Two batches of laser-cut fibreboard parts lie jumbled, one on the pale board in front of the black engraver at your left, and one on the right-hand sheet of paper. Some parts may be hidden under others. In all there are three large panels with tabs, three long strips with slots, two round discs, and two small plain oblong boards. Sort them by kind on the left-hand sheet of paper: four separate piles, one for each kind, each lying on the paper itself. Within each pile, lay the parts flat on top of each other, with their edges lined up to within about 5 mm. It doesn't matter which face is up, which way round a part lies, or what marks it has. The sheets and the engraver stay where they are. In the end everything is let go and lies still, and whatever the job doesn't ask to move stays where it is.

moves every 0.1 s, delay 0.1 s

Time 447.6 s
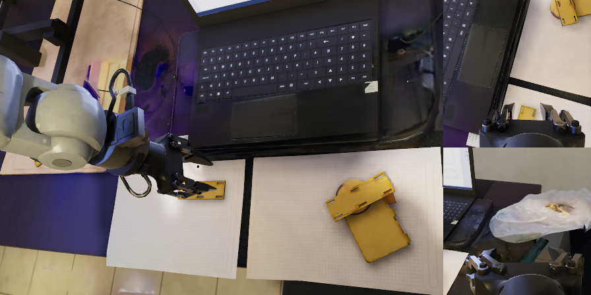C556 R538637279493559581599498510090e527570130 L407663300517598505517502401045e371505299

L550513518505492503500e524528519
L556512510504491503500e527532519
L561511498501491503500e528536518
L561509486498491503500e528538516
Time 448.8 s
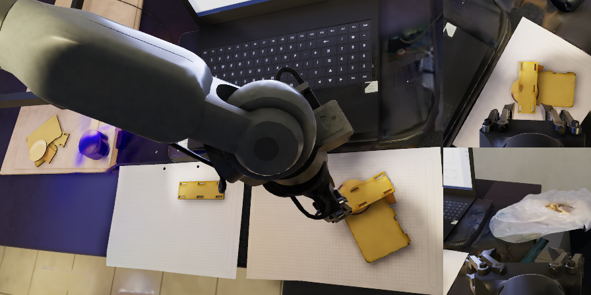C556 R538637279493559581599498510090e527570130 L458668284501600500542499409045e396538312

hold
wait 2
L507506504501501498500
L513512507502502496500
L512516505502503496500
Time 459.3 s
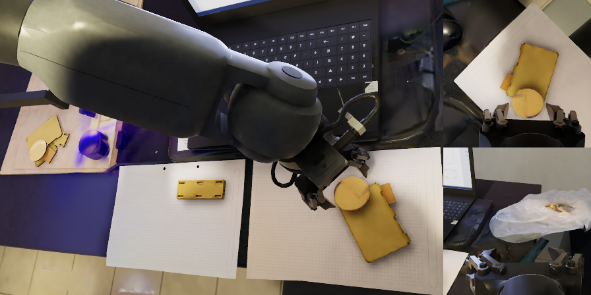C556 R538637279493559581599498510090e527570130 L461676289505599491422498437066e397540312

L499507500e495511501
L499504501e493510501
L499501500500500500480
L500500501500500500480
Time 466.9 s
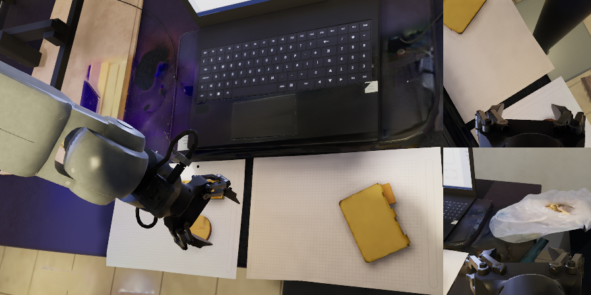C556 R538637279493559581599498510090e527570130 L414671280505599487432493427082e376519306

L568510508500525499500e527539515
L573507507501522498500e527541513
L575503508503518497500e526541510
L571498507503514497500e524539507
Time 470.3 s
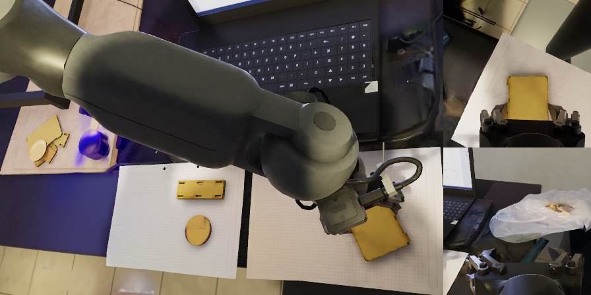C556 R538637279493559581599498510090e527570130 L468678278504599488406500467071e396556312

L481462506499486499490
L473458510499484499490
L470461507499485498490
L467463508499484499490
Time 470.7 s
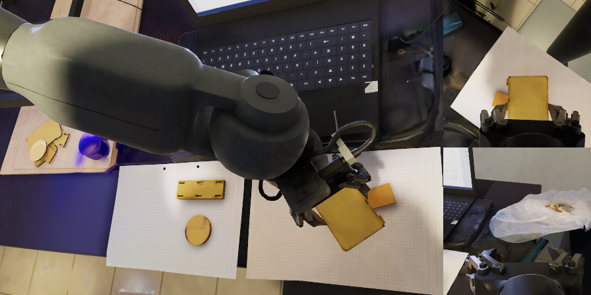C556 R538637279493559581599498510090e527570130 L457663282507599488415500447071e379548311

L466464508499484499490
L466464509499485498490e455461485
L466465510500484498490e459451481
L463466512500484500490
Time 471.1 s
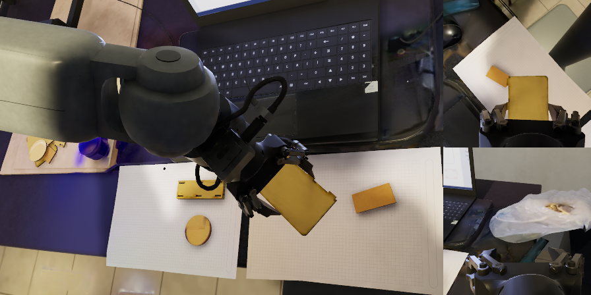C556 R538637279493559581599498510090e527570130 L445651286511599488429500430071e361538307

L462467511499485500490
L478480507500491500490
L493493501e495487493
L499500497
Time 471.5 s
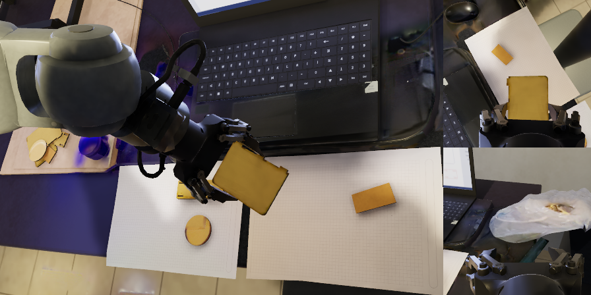C556 R538637279493559581599498510090e527570130 L433641290513599490442500419071e348526298

hold
hold
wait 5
L499501501e499499499
L494505503e498498498
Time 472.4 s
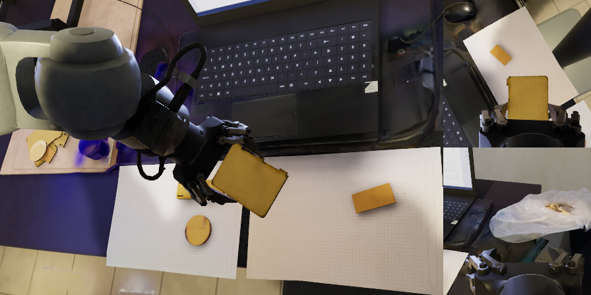C556 R538637279493559581599498510090e527570130 L433641289513599490441500419071e349525298

L486511506500498501490e496495496
L477517509500497501490e494493494
L469522510500496502490e492492492
L461525511500495502490e491491491
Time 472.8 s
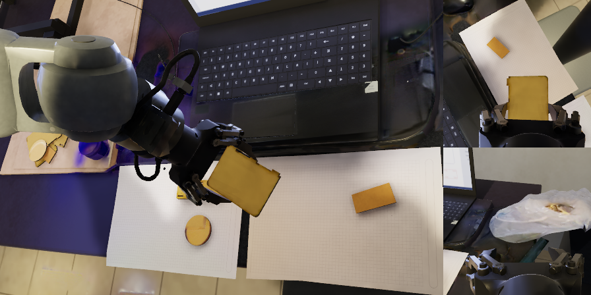C556 R538637279493559581599498510090e527570130 L426647291512599490443499418071e347523296

L456526510500494502490e490489489
L450526509500492502490e489488488
L446526506500491502490e489488487
L442525503499490502490e489488487
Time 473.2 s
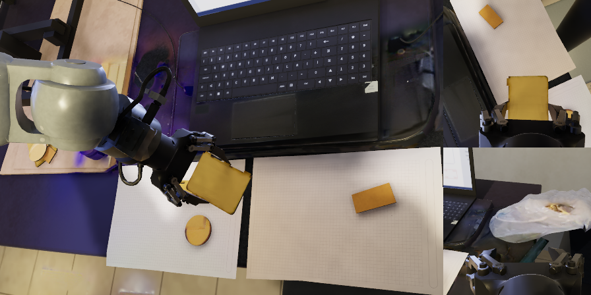C556 R538637279493559581599498510090e527570130 L408658294512599491451498413071e343518292

L440523500499490501490e489489486
L439521498500489500490e488489485
L439518494500488500490e488490485
L441515490500488501490e489491485
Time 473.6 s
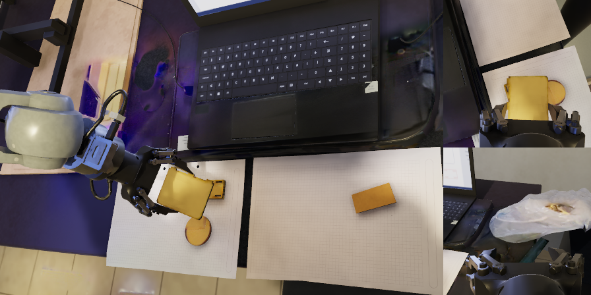C556 R538637279493559581599498510090e527570130 L385666293514599492464498407071e339514287

L445511488501488500490e490492486
L450509486501489500490e490493487
L454507486500489500490e491494488
L462505487500491500490e492496489
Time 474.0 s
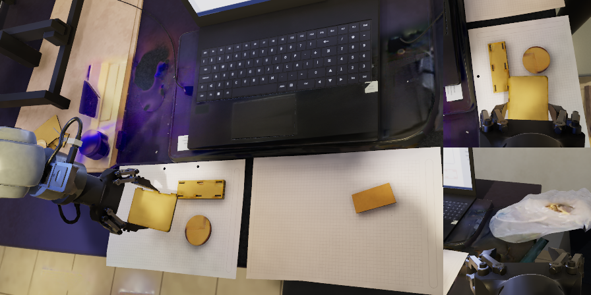C556 R538637279493559581599498510090e527570130 L365670287516599495479499402071e335511282

L468503489501492500490e494496491
L477501491501494500490e495497493
L485501495500496500490e497499496
L494501499e498500498
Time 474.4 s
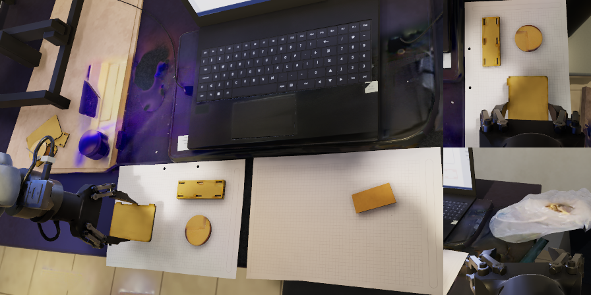C556 R538637279493559581599498510090e527570130 L356671284516599497487499401071e334509279

L498501501
hold
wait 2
L501506501
L501512501
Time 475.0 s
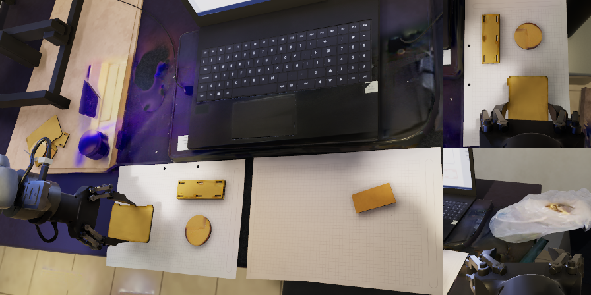C556 R538637279493559581599498510090e527570130 L356671284516599498488500401071e333510279

L502515499
L502516499
L503513500
L502510501
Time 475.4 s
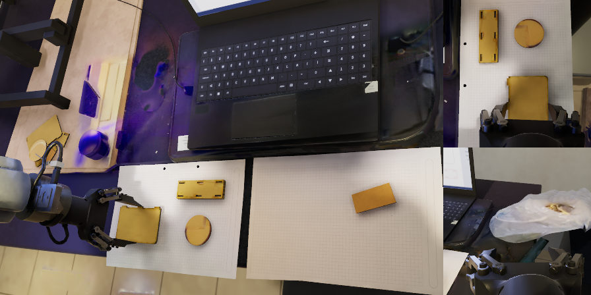C556 R538637279493559581599498510090e527570130 L356677283516599498488499401071e332515281

L501506501
L500504500
L500502500500501500514
L500501500500501500512
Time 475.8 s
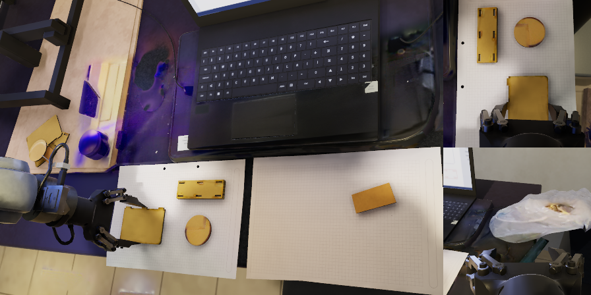C556 R538637279493559581599498510090e527570130 L357679284516599498488500401072e331518282

L501500500500500500509
L501500500
hold
hold
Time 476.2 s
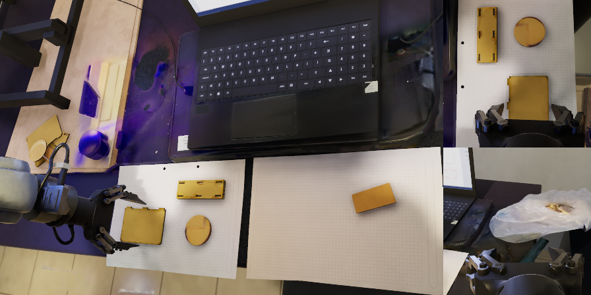C556 R538637279493559581599498510090e527570130 L357679284516599498488500401082e331517281

hold
L499495500
L498490500
L511477500500496500460
L525466500500492500460
L537462500500491499470
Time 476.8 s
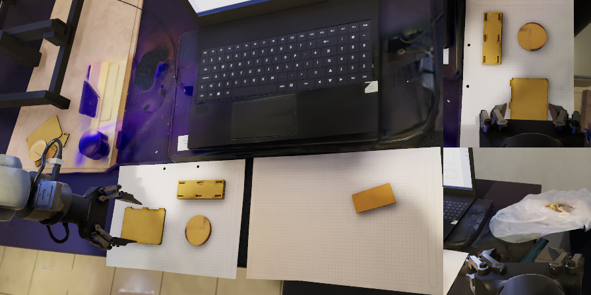C556 R538637279493559581599498510090e527570130 L361671284516599499494500400053e332511279

L538463499500491499489
L541464500500491499500
L541464500500491499500
L542465500501491499500
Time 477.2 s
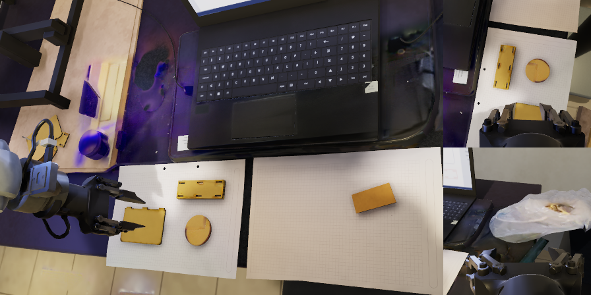C556 R538637279493559581599498510090e527570130 L376656284517599501510499400043e334501273

L541466500501491499500
L542466501500491499500
L541466502501491499500
L525479502501496499500e512485498
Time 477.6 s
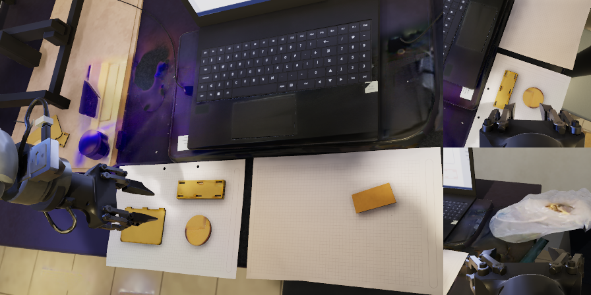C556 R538637279493559581599498510090e527570130 L392643284517598504525499403043e336496269

L509492500e511489501
hold
hold
hold
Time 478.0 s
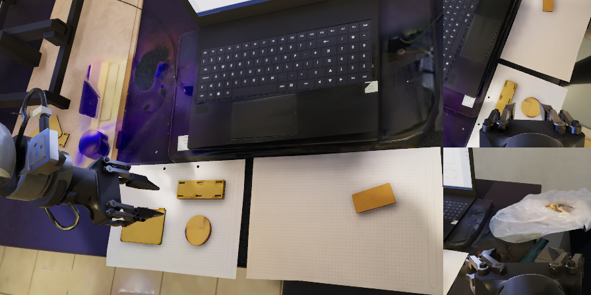C556 R538637279493559581599498510090e527570130 L394641284518598504525499403043e339493270

L499501504501500501500e503500503
L500504513502500503500e510501512
L503509524503500505500e520503525
L509514534505500506500e529508536
L520519539506501506500e538515545
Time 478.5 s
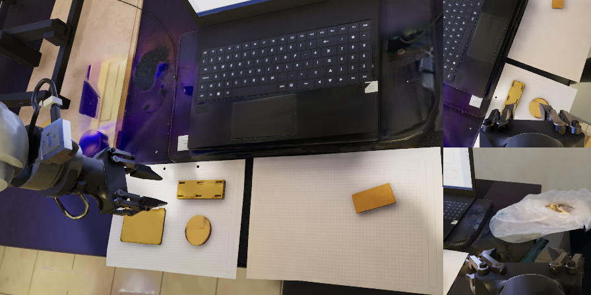C556 R538637279493559581599498510090e527570130 L395644290513599507525504403043e344495276

L536524537505502505500e545523551
L554529531504503502500e550534553
L571533519503503500500e553544551
L583535503501503498500e554552546
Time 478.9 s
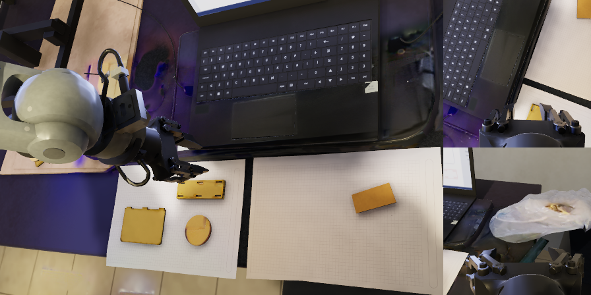C556 R538637279493559581599498510090e527570130 L414655304507599514523512404043e365507297

L592534486498502495500e553558538
L592530473496500494500e549559529
L586524464494499494500e544557521
L574517461493499494500e537550513
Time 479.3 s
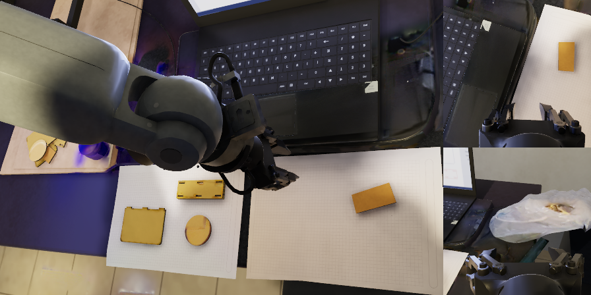C556 R538637279493559581599498510090e527570130 L445666297512599511523508403043e382526309

L556511467495499495500e527538507
L534506479497499497500e517524503
L515502491e507510501
L504500500
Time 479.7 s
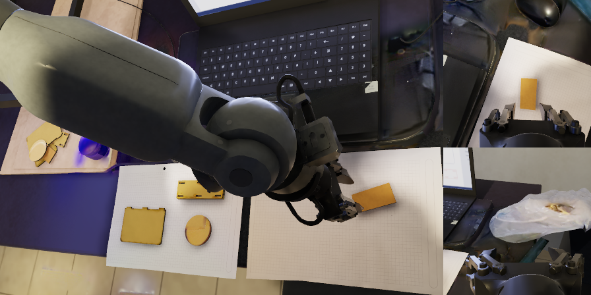C556 R538637279493559581599498510090e527570130 L464670285518598504525500403043e393540312

hold
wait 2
L504506500500502500500
L507512501500503500500
L507516501500503500500
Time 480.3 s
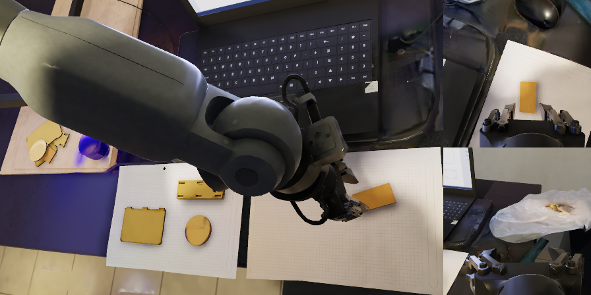C556 R538637279493559581599498510090e527570130 L466672285518598504523500403043e394541312

L505517502501503500500
L503514501
L501511500
L500507500
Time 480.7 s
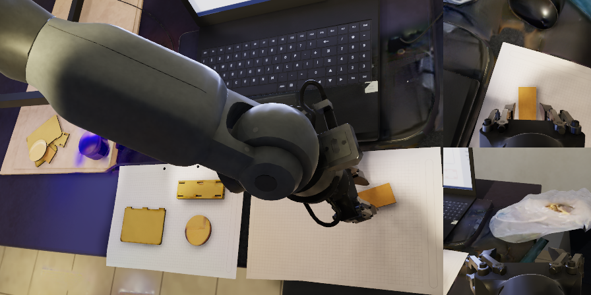C556 R538637279493559581599498510090e527570130 L468677286518598504520501402043e397545312

L500505500
L500502500500500500479e497506500
L500501500500500500479e496505500
L500500501500500500485
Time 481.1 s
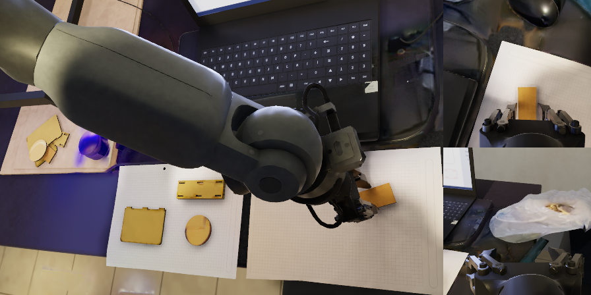C556 R538637279493559581599498510090e527570130 L468679286518598504520501402034e397547312

L500500501500500500492
L500500501500500500492
L500500501500500500492
L500496501
L500492500
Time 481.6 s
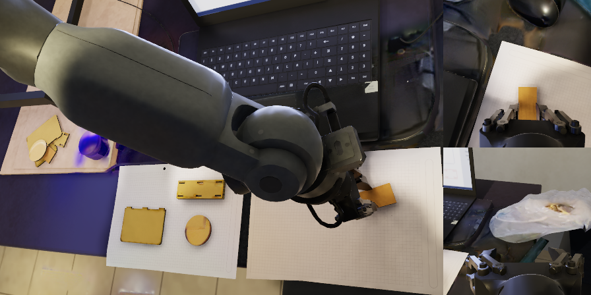C556 R538637279493559581599498510090e527570130 L468679286518598504520501402030e396545312

L496478501499507500490
L491468502499515500490
L484466508501517500490
L478470506500517500490e489452493
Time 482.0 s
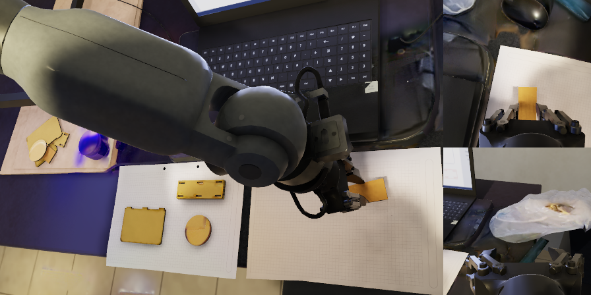C556 R538637279493559581599498510090e527570130 L466670287519598501507500400030e393539312

L483484503500510501490e497467494
L491495504501503501490
L497501498
L498500498
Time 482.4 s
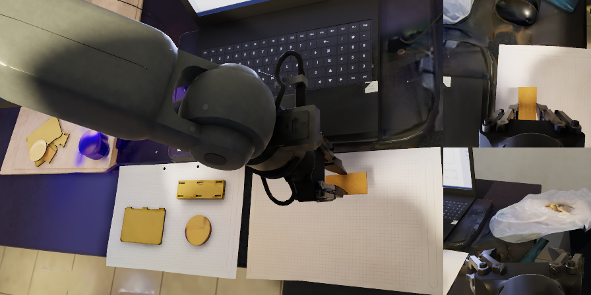C556 R538637279493559581599498510090e527570130 L461664289519598499495500400030e391528310

hold
hold
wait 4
L497501504e498499500
L489501516502499500490e491496499
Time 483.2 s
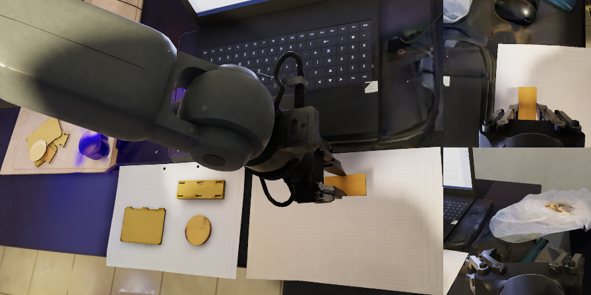C556 R538637279493559581599498510090e527570130 L460664289518598499495500400030e390528310

L478500535505497499490e480491497
L464499549506497499490e469486494
L450499557507497500490e460483491
L437497561507496500490e453482487
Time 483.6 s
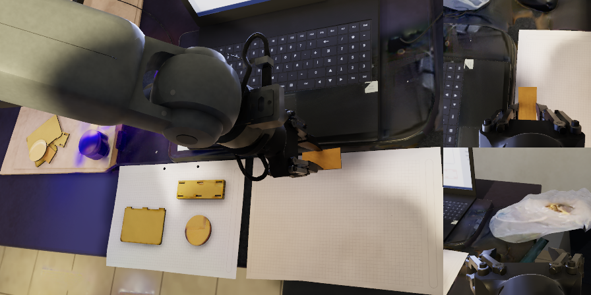C556 R538637279493559581599498510090e527570130 L447664306520598507497507400030e378523307

L426495557507497500490e448481481
L415494550506498501490e444481476
L409495537504498502490e443485471
L406497523e442489467
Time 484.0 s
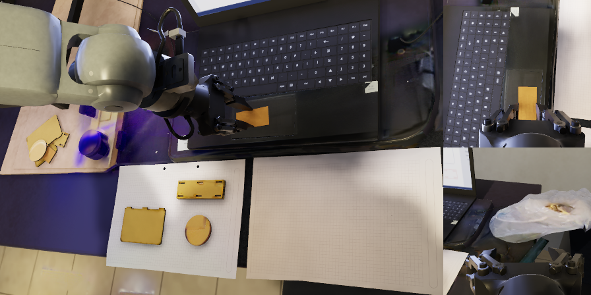C556 R538637279493559581599498510090e527570130 L420662324519597514499515401030e360517300

L407500506499500502490e444493463
L410504491497501502490e447498461
L419508479496502501490e452502460
L430511467494502501490e457506462
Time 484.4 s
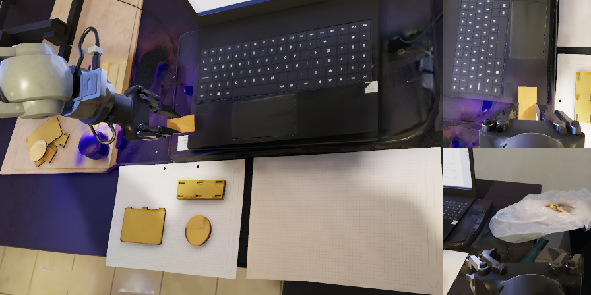C556 R538637279493559581599498510090e527570130 L384663324518598512496513401030e337515286

L442513461493502501490e464509464
L455513462493503500490e470511469
L465512465494503499490e477510474
L476510473496502499490e484508481
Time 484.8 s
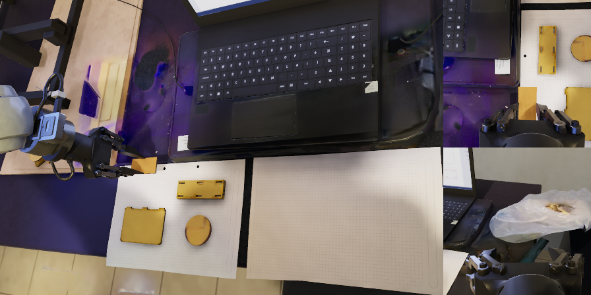C556 R538637279493559581599498510090e527570130 L360668307518598500491502400030e323518272

L486506484e491505489
L495502495e496502496
hold
hold
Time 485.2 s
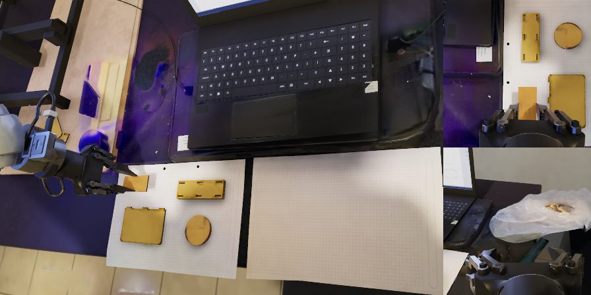C556 R538637279493559581599498510090e527570130 L357670303518598498490500400030e320520268

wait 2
L501506500
L502512500
L501516500
L501515501
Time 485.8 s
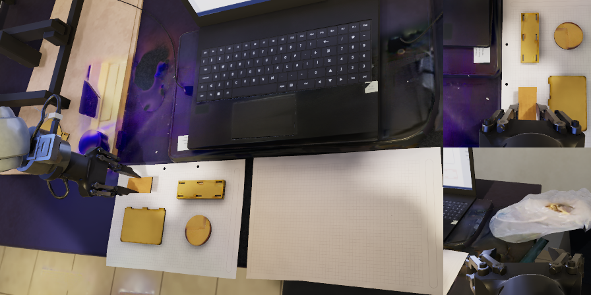C556 R538637279493559581599498510090e527570130 L358673303519598498490500401030e320522269

L501513501
L501510501
L500507502
L499504502
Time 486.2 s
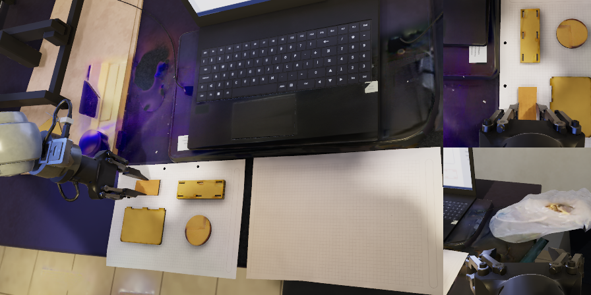C556 R538637279493559581599498510090e527570130 L359678302519598498490500401030e320526272

L499501502500500501514
L500500502500500500513
L500500502500500500510
hold
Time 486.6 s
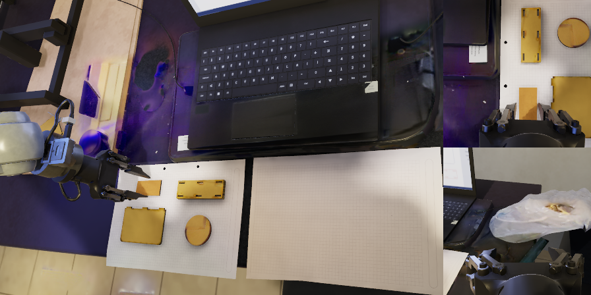C556 R538637279493559581599498510090e527570130 L359678303518598498490500401041e320526272

hold
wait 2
L499495500
L498490500
L493480500499493502520
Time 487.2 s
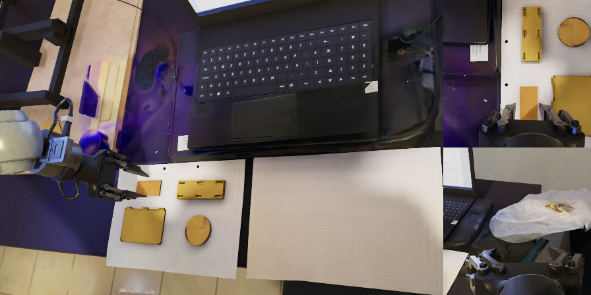C556 R538637279493559581599498510090e527570130 L358677303518598498490500400041e320525271

L487474499499487503520
L482473501499484503515
L478476500499483503500
L486486501500490502500
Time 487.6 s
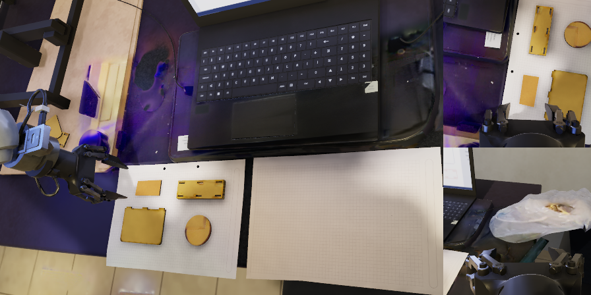C556 R538637279493559581599498510090e527570130 L350666304513599500512498401061e318519264

L497496499
L502500497
L501500497
L501501498
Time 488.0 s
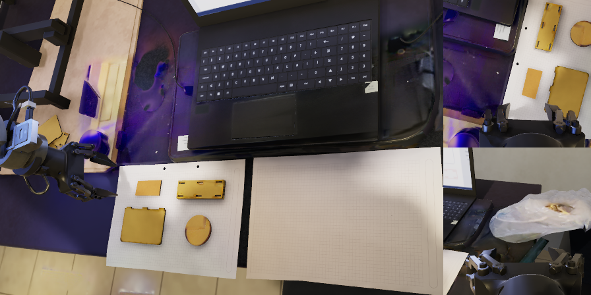C556 R538637279493559581599498510090e527570130 L349665304512599500514499401062e317517262

L501501498
hold
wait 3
L485499501499496501500e501497499
L450494503497486504500e503489496
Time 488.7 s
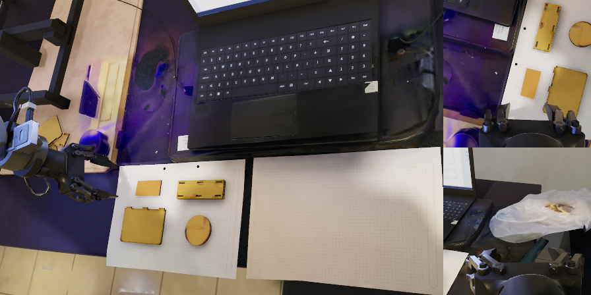C556 R538637279493559581599498510090e527570130 L348665303513599500516497401062e318516261

L408485507496474508500e506480493
L385473510498468510500e507475490
L389466509501470509500e507476489
L422471507502480507500e505484491
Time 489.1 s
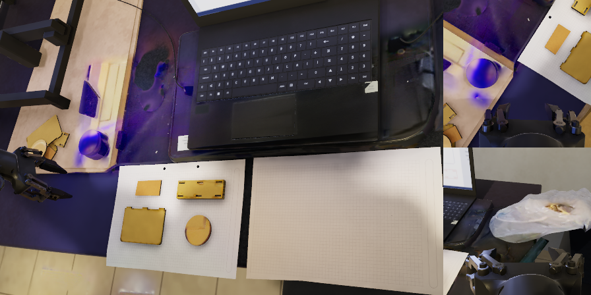C556 R538637279493559581599498510090e527570130 L311656304504600499554497416062e319510258

L463485504501492504500e502493496
L491495502
L498498500
L498499501
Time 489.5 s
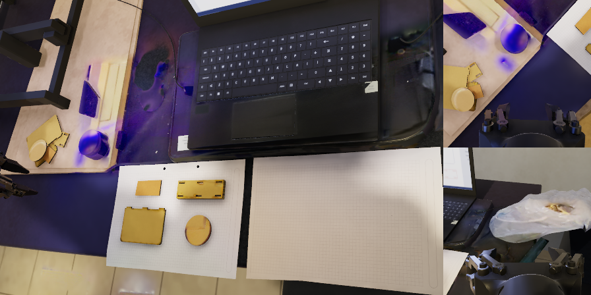C556 R538637279493559581599498510090e527570130 L302653305501600500559499420062e320507257

L499499501
L499499501
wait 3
L497500505501501500500e500501502
L491501518502506500500e501506508
L482503533504512501500e501512516
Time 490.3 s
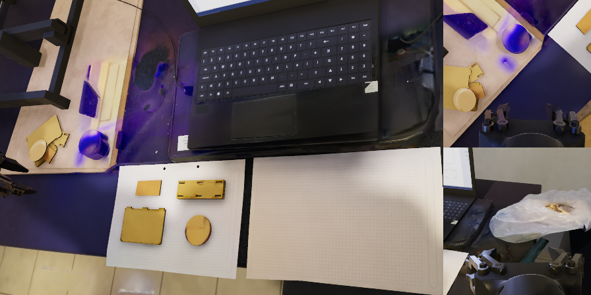C556 R538637279493559581599498510090e527570130 L301652307501600501556500417062e320509259

L475506545505517501500e501519522
L471509547504521501500e500526525
L467510545503523501500e500531526
L466510538501523501500e500534524
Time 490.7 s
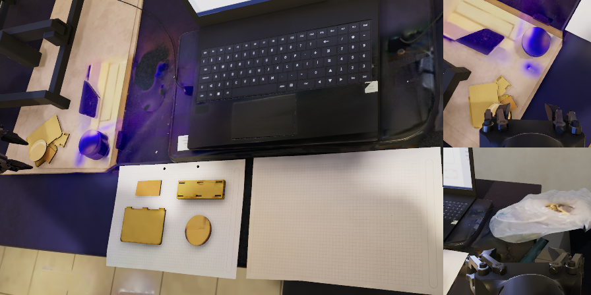C556 R538637279493559581599498510090e527570130 L292655326503600506529505404062e321517267

L464511527499522502500e500535520
L464510517498519502500e499534516
L467509507496516502500e499530511
L472506501496511502500e499524507
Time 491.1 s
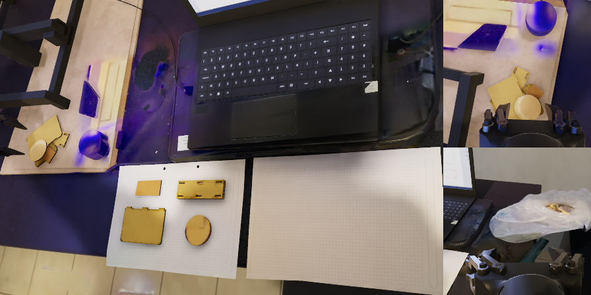C556 R538637279493559581599498510090e527570130 L281659334503600502502502400062e321528274

L481503500498506502500e499514503
L490501499e499505500
L497501499
hold
